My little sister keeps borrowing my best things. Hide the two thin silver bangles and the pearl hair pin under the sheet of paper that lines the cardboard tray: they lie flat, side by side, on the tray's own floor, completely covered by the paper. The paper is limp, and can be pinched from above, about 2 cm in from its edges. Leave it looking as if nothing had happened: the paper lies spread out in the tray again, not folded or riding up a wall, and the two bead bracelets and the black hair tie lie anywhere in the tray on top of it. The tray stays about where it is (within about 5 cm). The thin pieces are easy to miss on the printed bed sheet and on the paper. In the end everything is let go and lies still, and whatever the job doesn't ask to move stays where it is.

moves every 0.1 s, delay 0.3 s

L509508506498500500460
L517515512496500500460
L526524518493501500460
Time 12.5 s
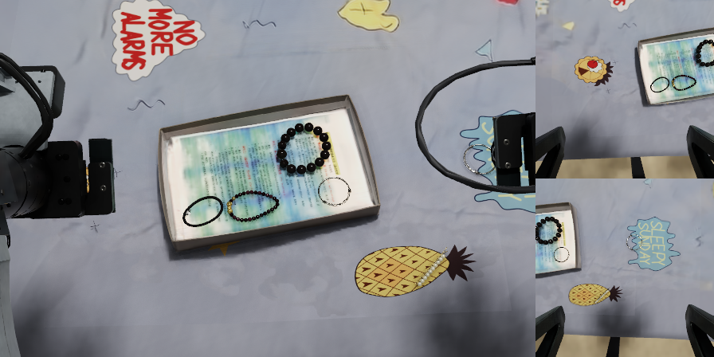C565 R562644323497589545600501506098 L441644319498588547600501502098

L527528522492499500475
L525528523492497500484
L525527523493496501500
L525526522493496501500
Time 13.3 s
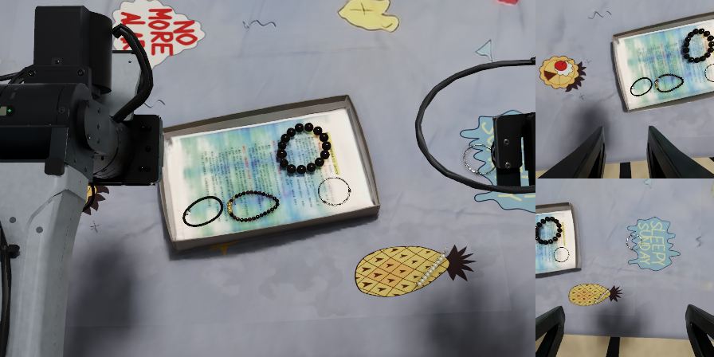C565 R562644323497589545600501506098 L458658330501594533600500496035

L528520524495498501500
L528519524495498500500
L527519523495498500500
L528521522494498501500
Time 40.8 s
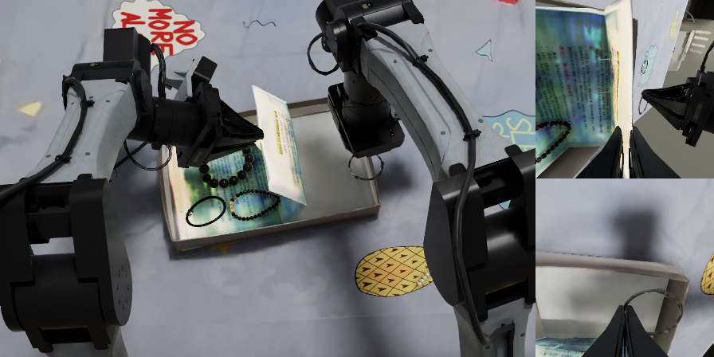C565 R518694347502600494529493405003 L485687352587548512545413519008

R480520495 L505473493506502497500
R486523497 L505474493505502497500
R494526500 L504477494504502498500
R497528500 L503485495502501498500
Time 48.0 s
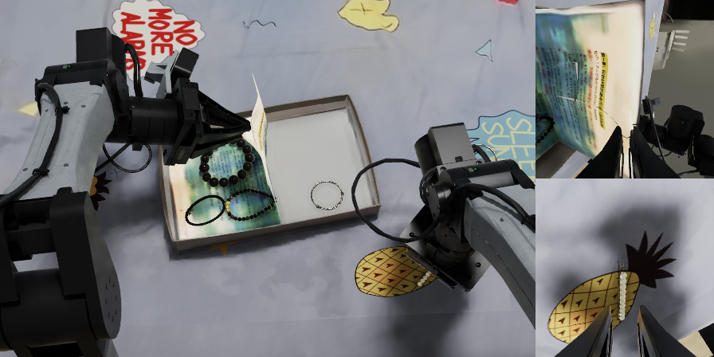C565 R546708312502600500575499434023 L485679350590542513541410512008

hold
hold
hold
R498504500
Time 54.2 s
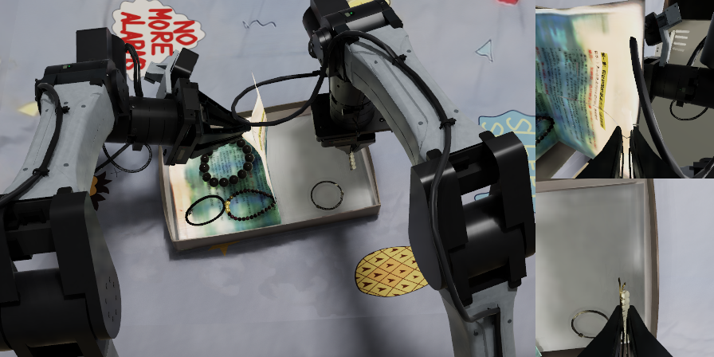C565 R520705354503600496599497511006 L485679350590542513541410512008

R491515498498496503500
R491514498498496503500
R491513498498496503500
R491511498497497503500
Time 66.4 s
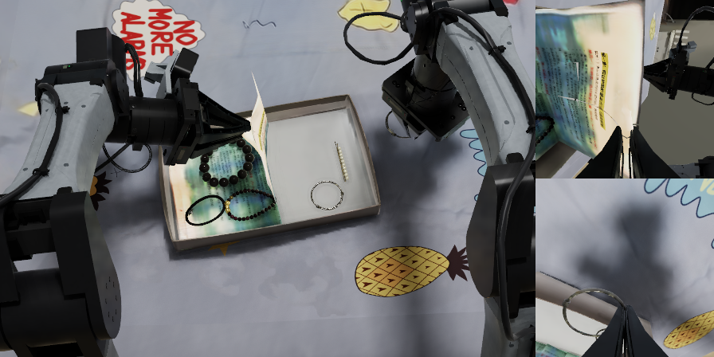C565 R539694355499600500562501422003 L485679350590542513541410512008

R472493498498511498498
R471493496498511498498
R471493496497512498498
R464492499498513498498
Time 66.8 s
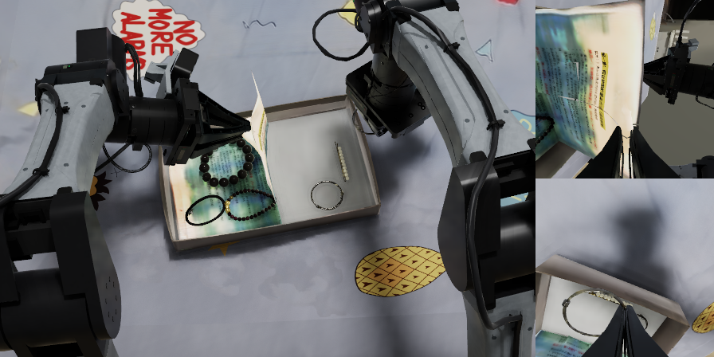C565 R527694356499600499555500416003 L485679350590542513541410512008

R472493497498510498498
R475505493496512498498
R480514493495515498498
R479521496496516498498
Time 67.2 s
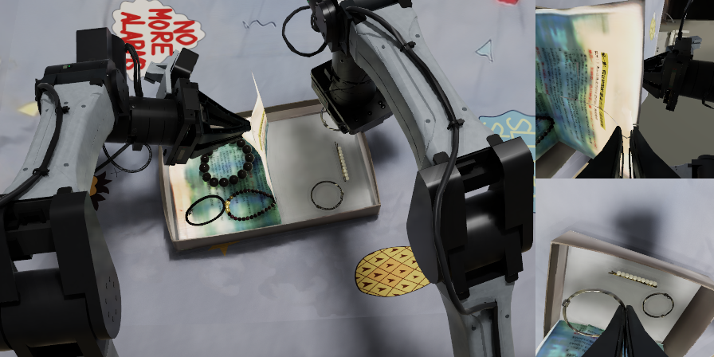C565 R516694358499600499547500412003 L485679350590542513541410512008

R485515497497513498498
R489512498500509500498
R495509500501507500498
R500511501502506500498
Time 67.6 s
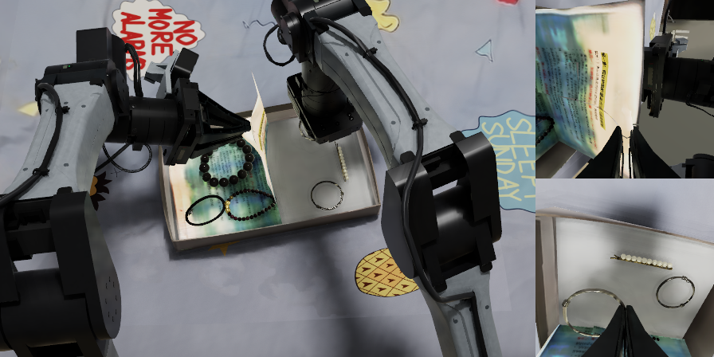C565 R509701356501600494536494407003 L485679350590542513541410512008

R500509501502504500498
R500508501502503500498
R500503502502503501498
R500501501502502501498
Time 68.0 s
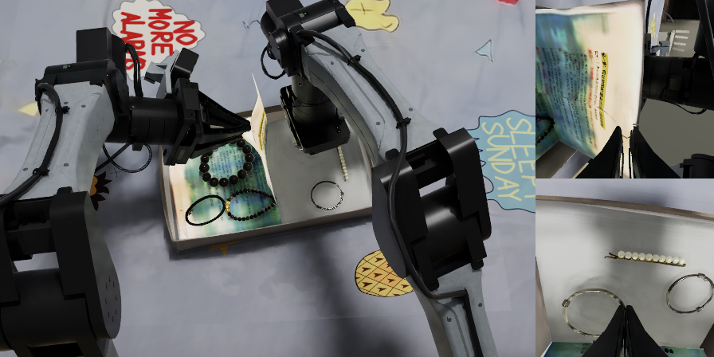C565 R507708356501600492529492405003 L485679350590542513541410512008

R500501500
R501502499501502500498
R501501500
hold
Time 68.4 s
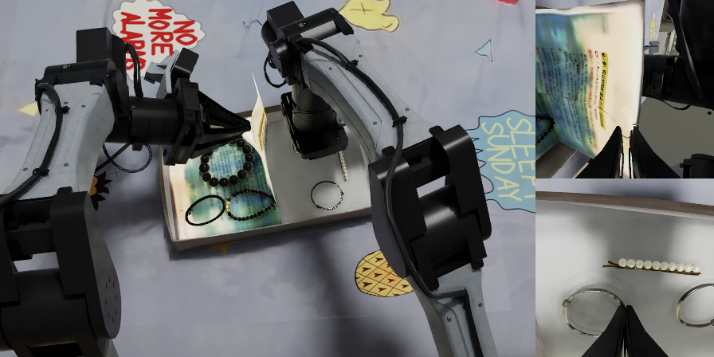C565 R507712356501600493528493404003 L485679350590542513541410512008

hold
hold
hold
hold
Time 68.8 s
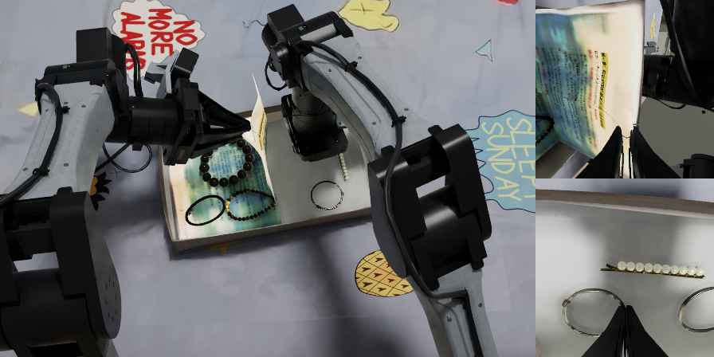C565 R507712356500600493527493404003 L485679350590542513541410512008

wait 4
R501499500501501500516
R501499500501501500516
R501499500501501500512
R500499504
R500499505503501500500
R500499504503501500500
R500486504502500500500
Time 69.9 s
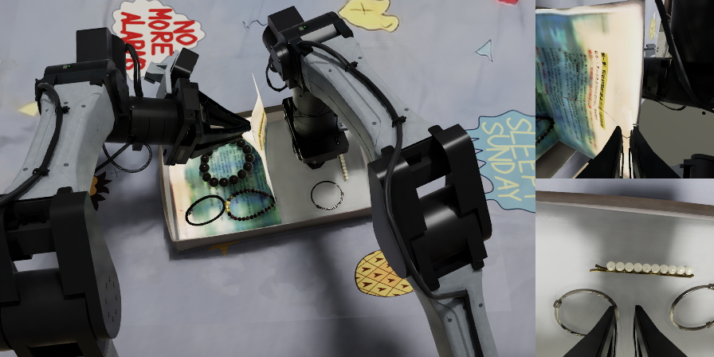C565 R507712354501600491527491404017 L485679350590542513541410512008

R499473504
R502459505503500501500
R508450499502500500500
R514448492501500499500
R513459489
R525461489 L509502503500499506500
R537460489 L519504505500497511500
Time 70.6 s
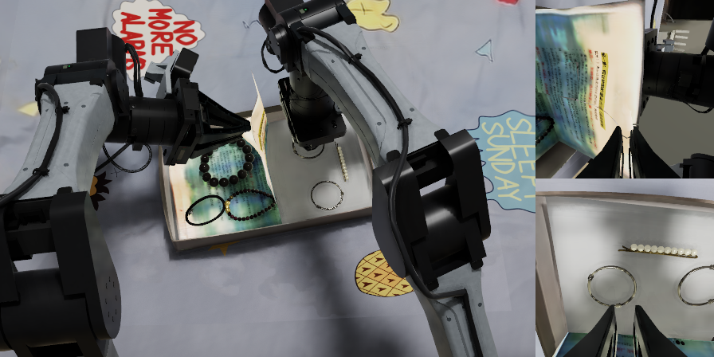C565 R505704358498600496527497404017 L485679350590542513541410512008

R547457490503499499500 L527506508499496516500
R539462490503499498500 L521502506500496513500
R538467490502498498500 L516499507500495513500
R540472490502497498500 L515500508500494514500
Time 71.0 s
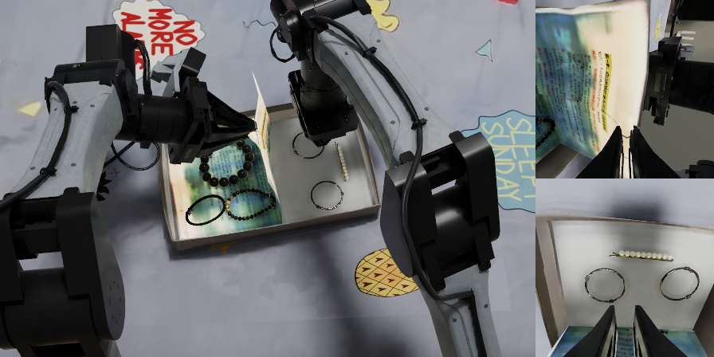C565 R511698357499600495526495404017 L489681351587547512546412514008

R546474488500497497500 L518500508500494517500
R539474490501498497500 L516495508502496514500
R540471492503498498500 L516494508502497514500
R541472488503497498500 L513498508501496515500
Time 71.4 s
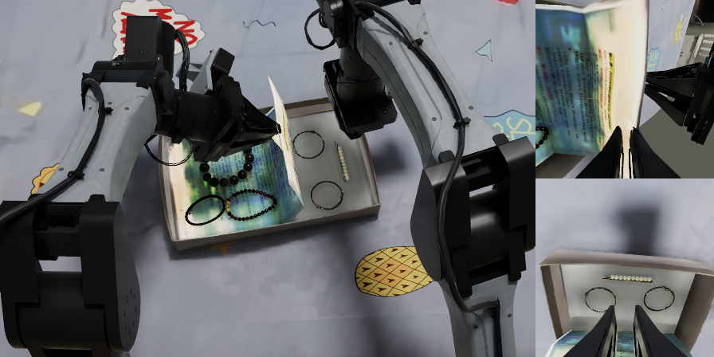C565 R522693356499600495525496403017 L495685351580559511556420518008

R546471487503496498500 L516504506499496517500
R538473490504497498500 L513506504498497514500
R539473491504497497500 L511512502497497514500
R540474489504497497500 L509515501495497516500
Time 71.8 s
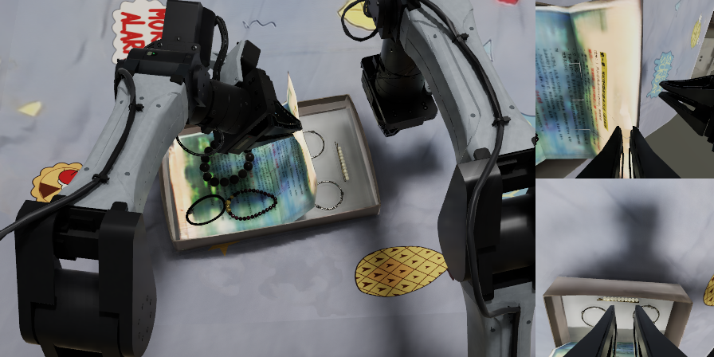C565 R533691356499600495525496403017 L502684353571569512567428518008

R545473489504497497500 L511516500495497518500
R537474490504497498500 L510512500497498515500
R539474490504497497500 L508513498497498515500
R539474488503496497500 L505514499496497516500
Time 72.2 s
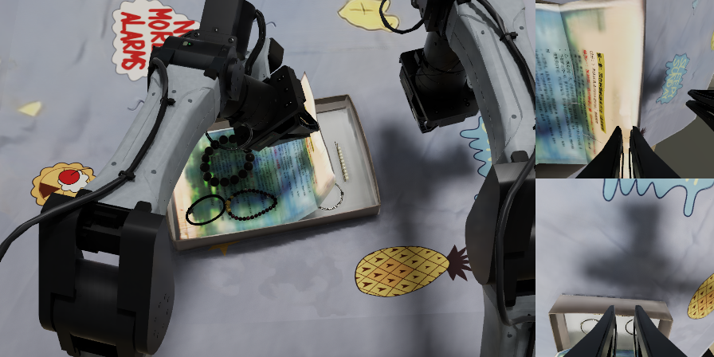C565 R545687355499600497525497403017 L507687353562578511576437519008

R543472487503496497500 L506516501496497518500
R536473488503497497500 L505514500496498515500
R523474490503497497500 L506518498496498518500
R508476492503497497500 L506522498495498523500
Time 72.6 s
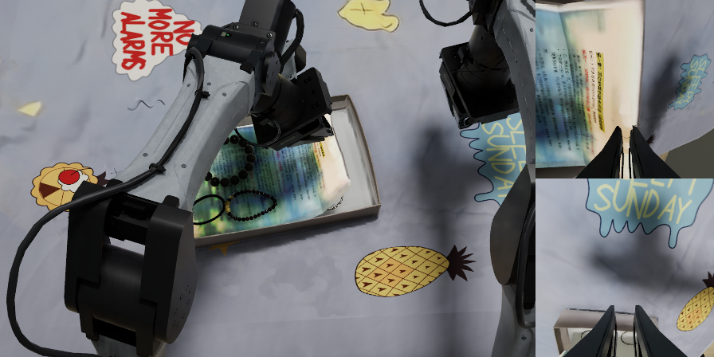C565 R556685355499600498525499403017 L512690353551586508583448520008

R501477493503497498500 L509528500496499521500
R501477493503497498500 L509531498496500518500
R501477494504498498500 L503530497496500514500
R501480494504498498500 L497519500498499510500
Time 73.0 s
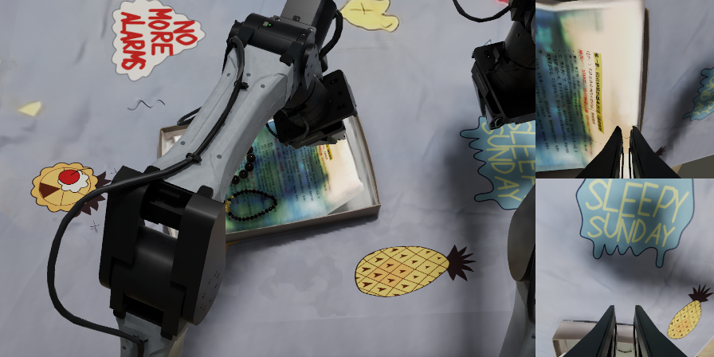C565 R564684354499600498524498403017 L517695354538593505590462520008

R501487496502499498500 L497514502499499506500
R501496498 L498511501500499504500
R500504500 L500513501500499504500
R500506500 L501515501500500503500
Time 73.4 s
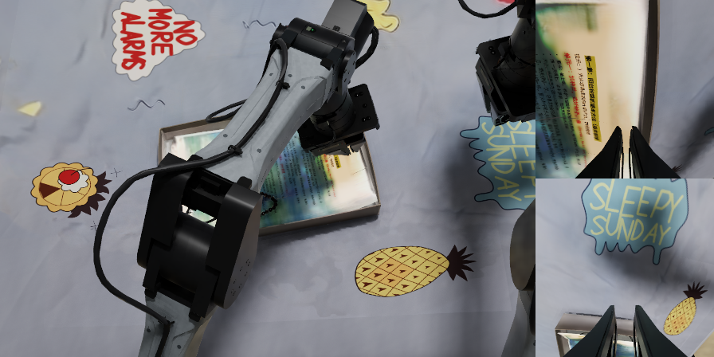C565 R564679352500600502526502404017 L520703354528596501594473518008

R500506501 L501517500500500503500
R500506501 L501517500500500503500
R500506501 L500518499500500503500
R500506501 L501519498499500503500
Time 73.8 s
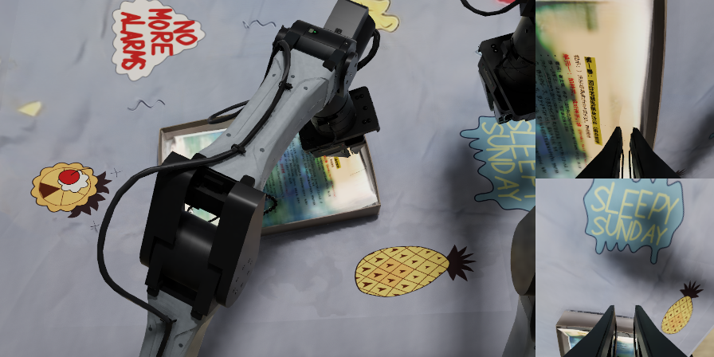C565 R565677352501600502527502404017 L520705354527596500595473518008

R500506501 L500516498499500504500
R500505501 L499513498499500504500
R500503501 L497510498500499504500
L497508499500499503500
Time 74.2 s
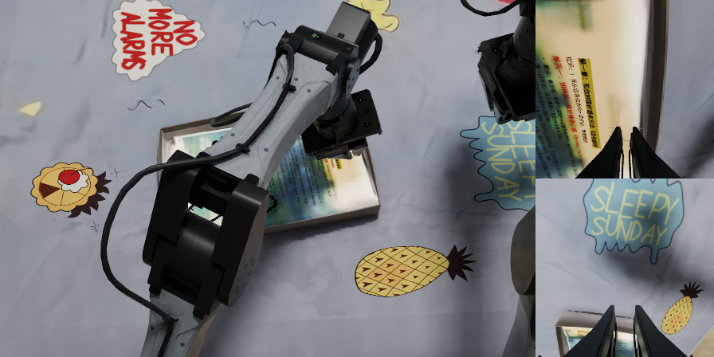C565 R565678352501600502527501404017 L521708354527596500595473517008

L497507499500499503500
L497507498500499503500
L497506498
L497505498
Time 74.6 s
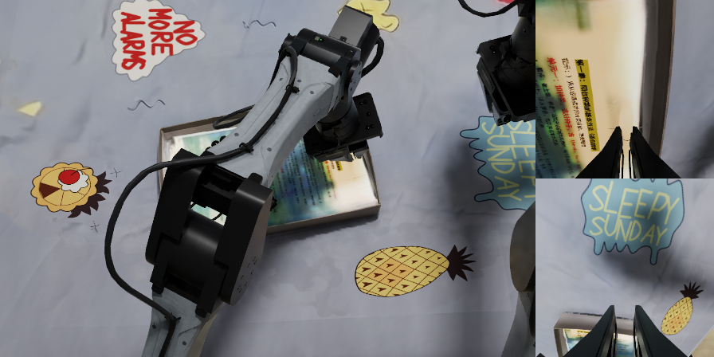C565 R565678352501600501527501404017 L522709354527596500595474517008

L498502500
hold
hold
hold
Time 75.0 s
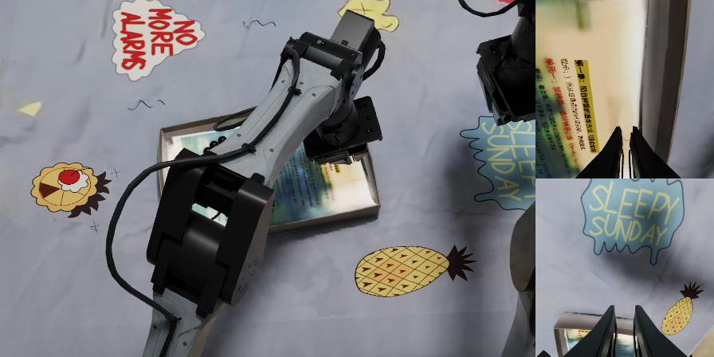C565 R565678352501600501527501404017 L521710354524597500595476517008

hold
L500500500499500500508
L500500500499500500509
L500500500500500500506
L501499501
